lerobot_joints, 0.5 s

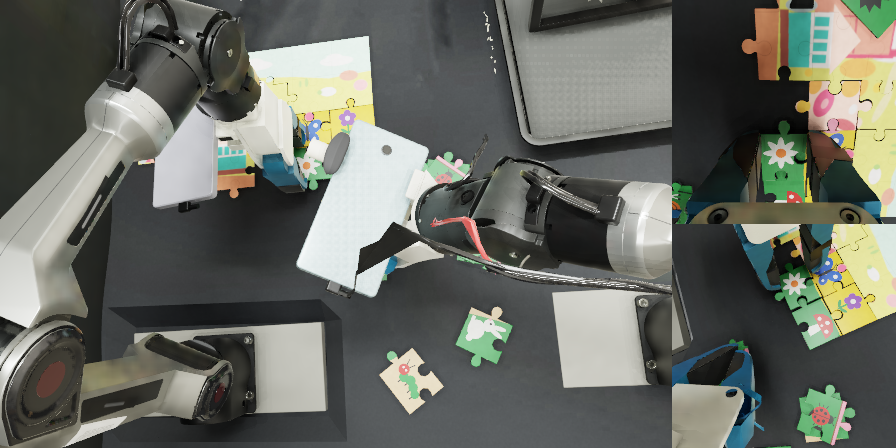R joints 67 81 -40 12 20 129, 139 64 34, 20 50 -84, 89 -45 -6, 0. L joints -23 91 -61 1 68 24, 247 141 18, 1 0 -100, 100 -4 1, 40. Camera 1 0 703, 23 14 -96, -9 -98 -16
{"right_j1.pos": 66.7, "right_j2.pos": 81.0, "right_j3.pos": -39.7, "right_j4.pos": 11.6, "right_j5.pos": 20.4, "right_j6.pos": 128.9, "right_grip.pos": 0, "left_j1.pos": -22.8, "left_j2.pos": 90.5, "left_j3.pos": -61.0, "left_j4.pos": 1.3, "left_j5.pos": 67.9, "left_j6.pos": 23.6, "left_grip.pos": 31}

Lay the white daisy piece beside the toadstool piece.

{"right_j1.pos": 66.7, "right_j2.pos": 81.0, "right_j3.pos": -39.7, "right_j4.pos": 11.6, "right_j5.pos": 20.4, "right_j6.pos": 128.9, "right_grip.pos": 0, "left_j1.pos": -22.8, "left_j2.pos": 90.7, "left_j3.pos": -61.0, "left_j4.pos": 1.3, "left_j5.pos": 67.9, "left_j6.pos": 23.6, "left_grip.pos": 42}
